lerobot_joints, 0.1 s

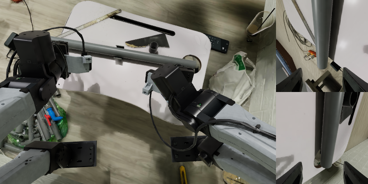R joints 40 65 25 -21 34 -51, 243 -151 71, 67 -17 -72, 72 -8 69, 58. L joints -7 74 28 2 -12 94, 334 227 84, 73 12 -67, -68 15 -71, 57. Camera 74 -4 569, 22 -3 -97, -4 -100 2
{"right_j1.pos": 39.7, "right_j2.pos": 64.6, "right_j3.pos": 24.8, "right_j4.pos": -20.9, "right_j5.pos": 34.1, "right_j6.pos": -51.1, "right_grip.pos": 59, "left_j1.pos": -6.7, "left_j2.pos": 73.5, "left_j3.pos": 27.7, "left_j4.pos": 2.4, "left_j5.pos": -11.9, "left_j6.pos": 94.4, "left_grip.pos": 58}

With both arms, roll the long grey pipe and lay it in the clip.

{"right_j1.pos": 39.8, "right_j2.pos": 63.8, "right_j3.pos": 26.8, "right_j4.pos": -20.4, "right_j5.pos": 34.8, "right_j6.pos": -49.4, "right_grip.pos": 59, "left_j1.pos": -5.9, "left_j2.pos": 72.0, "left_j3.pos": 27.8, "left_j4.pos": 1.5, "left_j5.pos": -10.7, "left_j6.pos": 94.6, "left_grip.pos": 59}
